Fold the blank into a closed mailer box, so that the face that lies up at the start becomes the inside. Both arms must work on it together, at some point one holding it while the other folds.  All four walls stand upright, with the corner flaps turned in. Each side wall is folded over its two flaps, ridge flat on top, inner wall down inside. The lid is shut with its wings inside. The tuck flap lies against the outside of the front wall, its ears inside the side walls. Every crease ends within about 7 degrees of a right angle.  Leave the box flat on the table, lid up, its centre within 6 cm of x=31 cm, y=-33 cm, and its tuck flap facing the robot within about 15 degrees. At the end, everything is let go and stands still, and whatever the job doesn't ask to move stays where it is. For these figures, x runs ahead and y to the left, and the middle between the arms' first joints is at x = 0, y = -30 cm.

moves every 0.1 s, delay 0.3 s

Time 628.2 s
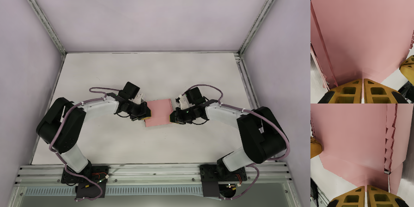C560 R520707333434575506575566508000 L500702338568573505573432505000

R500505502503505500500
R499503504505506500500
R499501506506507500500
R500498508506506500500
R500494511506506500500
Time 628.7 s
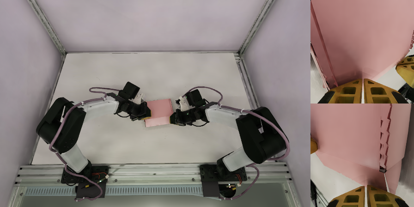C560 R520709331433574507574567508000 L500702338568573505573432505000

R500492512506505499500
R501492511506504499500
R501493509505504499500
R501493507504503499500
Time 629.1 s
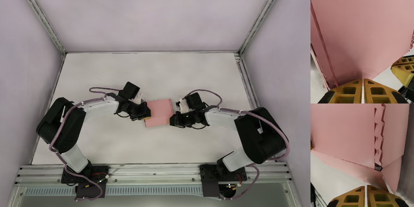C560 R520711331432573509574567507000 L500702338568573505573432505000

R501496505503502499500
R501499502
hold
hold
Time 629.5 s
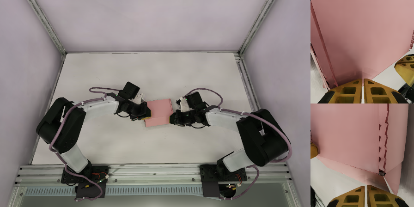C560 R520709334433573514574566508000 L500702338568573505573432505000

hold
hold
R499501500504503499500
R498502501508506498500
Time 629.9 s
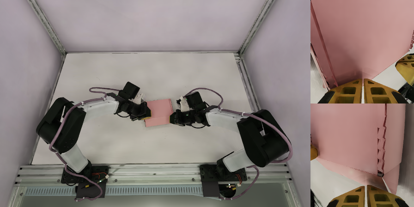C560 R520709334434574515575566507000 L500702338568573505573432505000

R497503502512510496500
R496502507515513494500
R495500512517514494500
R496499516518514493500
R498498518518514493500
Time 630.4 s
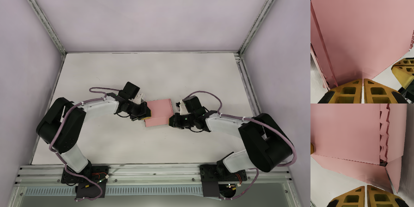C560 R519711331437575521577563509000 L500702338568573505573432505000

R499498518517514493500
R501497516513511495500
R503497514508509497500
R505499512505507498500
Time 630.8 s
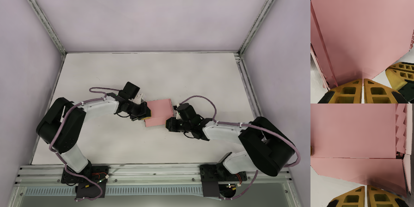C560 R516712332445575537582555512000 L500702338568573505573432505000

R504500508503505499500
R503501506502503499500
R502501505
R502501503
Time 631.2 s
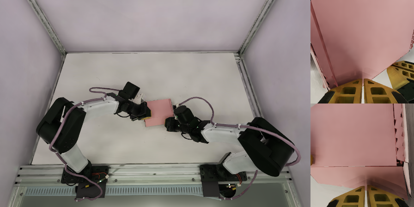C560 R516711334450573546585552511000 L500702338568573505573432505000

R501502502
R501502501
R501503501
R501503500
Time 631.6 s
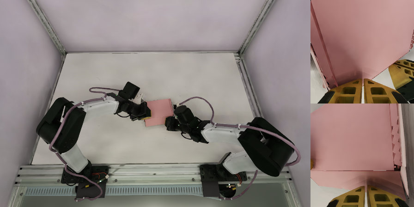C560 R517711336451572549585552510000 L500702338568573505573432505000

R500503500
hold
hold
hold
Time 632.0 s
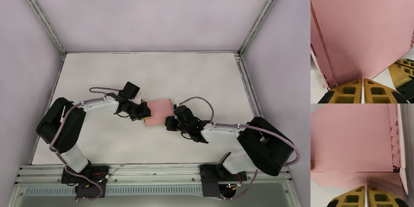C560 R517711336451572549585551510000 L500702338568573505573432505000

hold
hold
R497500501505502497500
R495501502510504494500
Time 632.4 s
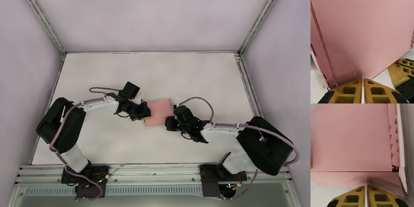C560 R517711336451573549585551509000 L500702338568573505573432505000

R495500502509504495500
R497500505511506494500
R498499508514508492500
R498500506512507493500
R498498506513507495500
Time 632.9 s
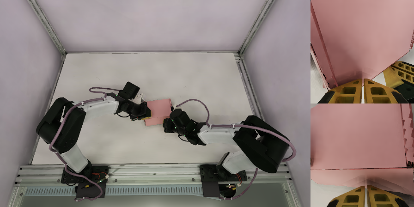C560 R515712336456571555588546512000 L500702338568573505573432505000

R498494510515509497500
R496495510517508496500
R496496509517508494500
R500495509513507495500
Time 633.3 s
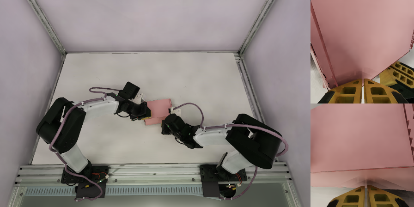C560 R513713337463567565591538513000 L500702338568573505573432505000

R501492508509505498500
R501490508506504500500
R500492505504502500500
R500495504503501499500
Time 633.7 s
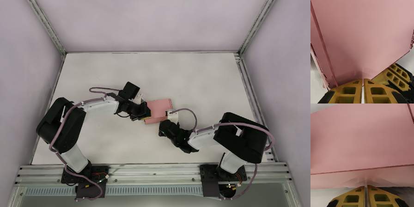C560 R513714338470561573594532512000 L500702338568573505573432505000

R500495503503501499500
R499496502
R498496501
R498497501
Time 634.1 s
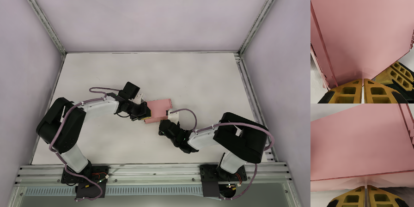C560 R513713339471559575594532511000 L500702338568573505573432505000

R498498501
R498498501
R498498501
R498498501
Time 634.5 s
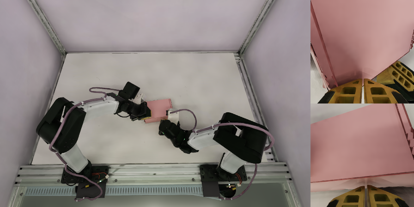C560 R513713339472558576594531511000 L500702338568573505573432505000

R498498501
hold
hold
hold
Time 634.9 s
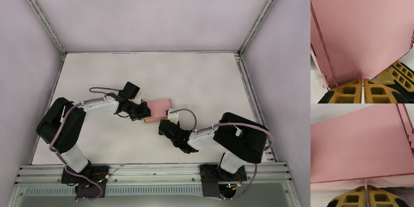C560 R513712339472558576594531512000 L500702338568573505573432505000

hold
hold
R499501500502500499500
R499500502504501497500
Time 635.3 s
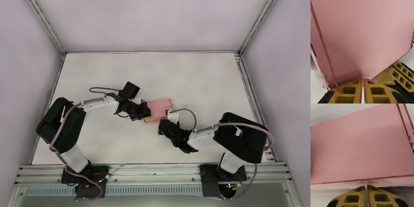C560 R513712339472558576594531512000 L500702338568573505573432505000

R499500502504501497500
R500502503503501498500
R501502503
R501502503
R501502503
R501502504
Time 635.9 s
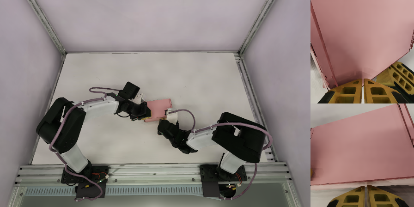C560 R512712340472556578595529513000 L500702338568573505573432505000

R501502504
R501502503
R500501503
R500501503
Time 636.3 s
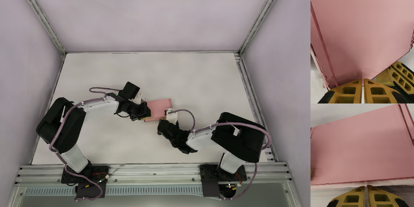C560 R512712340472556578595529513000 L500702338568573505573432505000

R500501503
R500500502
R501499502
R501499502
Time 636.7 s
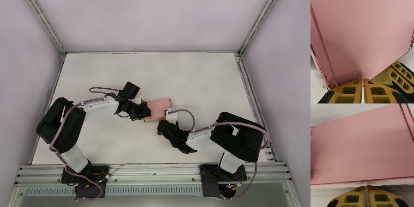C560 R512712340472556578595528513000 L500702338568573505573432505000

R501499502
R501499502
hold
hold
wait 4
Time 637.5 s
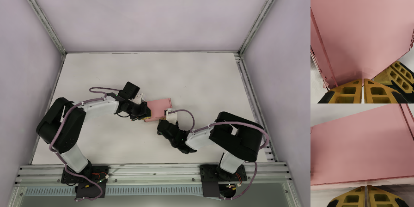C560 R512712340473556578595529513000 L500702338568573506573432505000

hold
R501500496
R501500493
R502494489
R503488486
R505485486498498498500
R508487487496496496500
R511494488493489490500
R511499487491482484500
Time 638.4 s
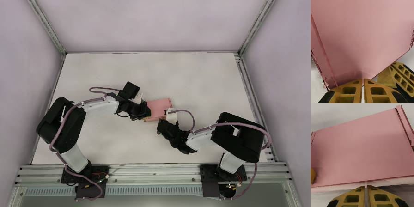C560 R512709340473553580595529512000 L500702338568573506573432504000

R510501487489476481500
R507502486488472480500
R505505485487470479500
R505508484486468479500
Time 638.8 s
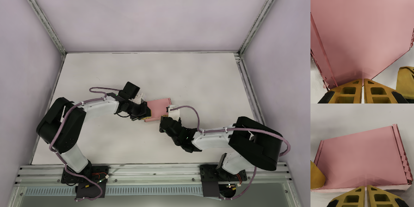C560 R515702342471555578595524519000 L500702338568573506573432504000

R504510484486467479500
R504510483485467480500
R503509483485467481500
R502508483485467482500
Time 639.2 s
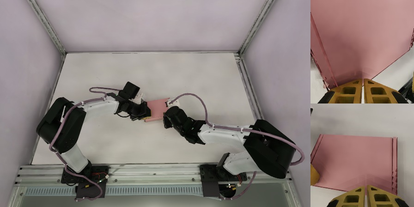C560 R518699345467565569593508537000 L500702338568573506573432504000

R503510482484467482500
R504515481483467481500
R505518479482467481500
R506517478482468481500
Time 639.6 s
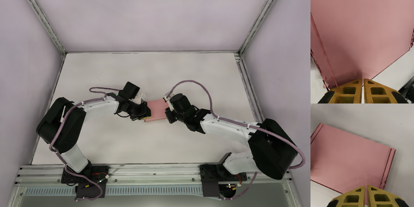C560 R520695350465573558583495556000 L500702338568573506573432504000

R506515478482468482500
R506513478481469483500
R507513478481469483500
R508513477481470483500
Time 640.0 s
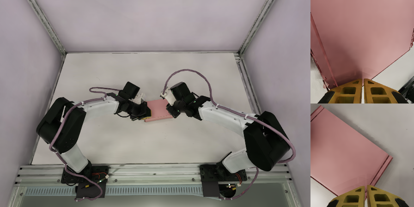C560 R522695354468583545565485574000 L500702338568573506573432504000

R508513476480470483500
R509512476480471483500
R508512476479472483500
R509513475479472483500
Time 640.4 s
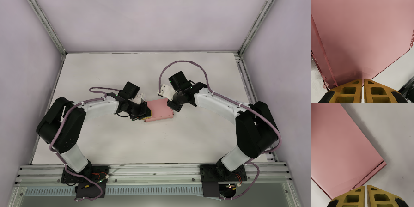C560 R523695359473590535546480587000 L500702338568573506573432504000

R509514475479473482500
R510515475480474482500
R511514472481481486500
R511513471482482486500
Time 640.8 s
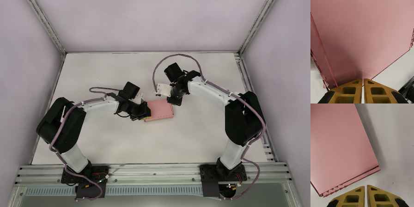C560 R523695363481595523520481596000 L500702338568573506573432504000

R511512472482483486500
R508511475483483486500
R508514473484488489500
R510515468485492491500
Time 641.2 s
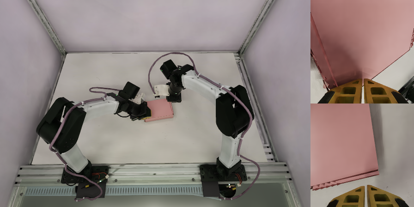C560 R523697366491598515498485599000 L500702338568573506573432504000

R509515466485495493500
R507513467486497495500
R506512466486497495500
R506512466486498495500
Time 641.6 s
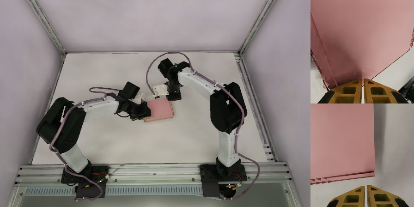C560 R524699368496599513490487599000 L500702338568573506573432504000

R506512466485498496500
R506512466485498496500
R506512466485498496500
R506512468486498496500
R505510471488498496500
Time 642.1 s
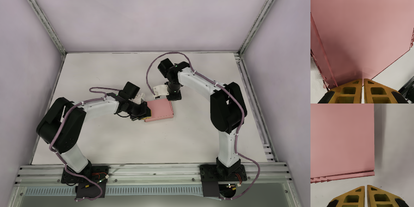C560 R524699368496599513489487599000 L500702338568573506573432504000

R504506478490499498500
R503502486493500499500
R502500493496500500500
R501500497
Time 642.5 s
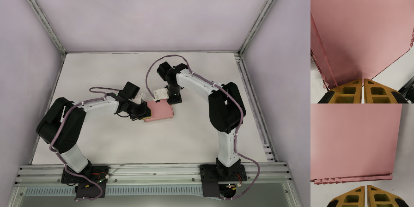C560 R525702362500600505487495599000 L500702338568573506573432504000

hold
hold
hold
R501500502
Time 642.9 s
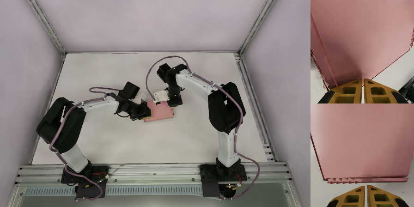C560 R525702359500600500487500599000 L500702338568573506573432504000

R501500502
hold
R499501503
R498503504
R498504504
R498504504
R498502505
R498501505
R498502505
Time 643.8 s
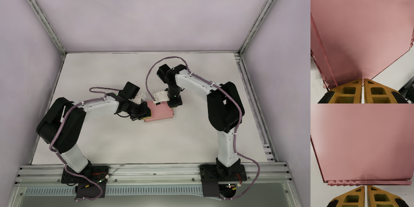C560 R525703359501600499487501599000 L500702338568573506573432504000

R498503505
R498504505
R497505505
R497505505
R497505505503501501500
R497504506503501502500
R497505506503501502500
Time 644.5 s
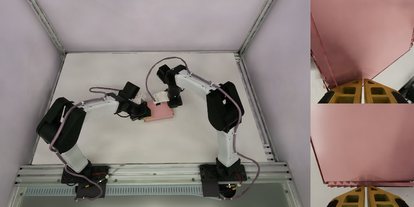C560 R526704359501600498486502599000 L500702338568573506573432504000

R497505506503501502500
R496504506503500501500
R500500500500500500500
hold
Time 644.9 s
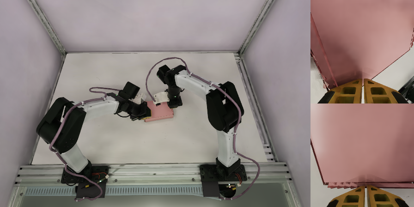C560 R526704359501600498486502599000 L500702338568573506573432504000

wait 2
R500498500
R500496500
R500492500
R500488500
R500488500
R499489501
R498489503
R497490505
R497490505
R497490505
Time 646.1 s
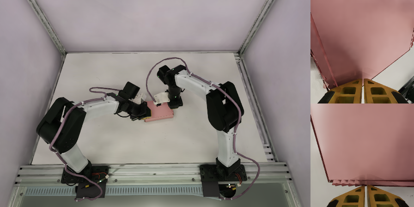C560 R526704357503600496486504599000 L500702338568573506573432504000

R497491504
R498494502
R499496501
R500496501
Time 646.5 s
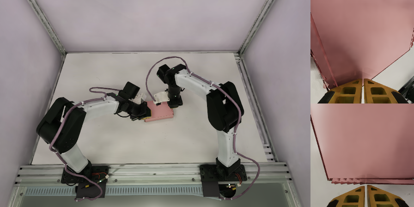C560 R526703358502600497486503599000 L500702338568573506573432504000

R499496501
R499497501
R499497501
R500497501
R500497501
R500497501
R499498501
R499498500
R500498500
R500498501
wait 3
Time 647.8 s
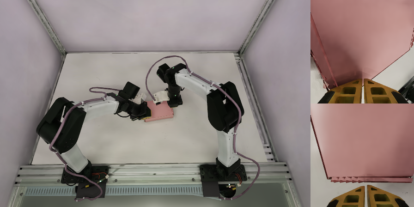C560 R526702359502600498486503599000 L500702338568573506573432504000

hold
R503487501500500506500 L500494499
R507475501499500511500 L500488499
R517468503498500516500 L501479500
R526469503497499518500 L501470501
R531477502496498518540 L500471503503507501500
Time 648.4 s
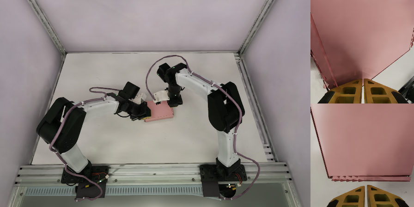C560 R526700359499600498486502599000 L500702338568573506573432504000

R531485498495496518540 L500472506507515502500
R530490495494495518540 L501474508511521503500
R528492493493494519540 L498481507511524505500
R517497492494494514540 L496488503507518504500
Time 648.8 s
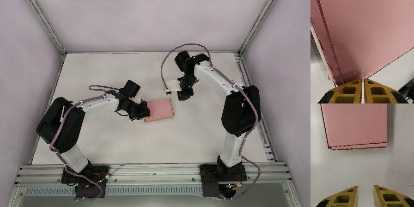C560 R536687364478598501490497599039 L499700338563577501577437502000

R505502490495494509527 L495489503507518505500
R496504490496495505511 L495488504508520505500
R493505490496496504500 L496486508510523506500
R495505491496497502500 L495486508510525506500
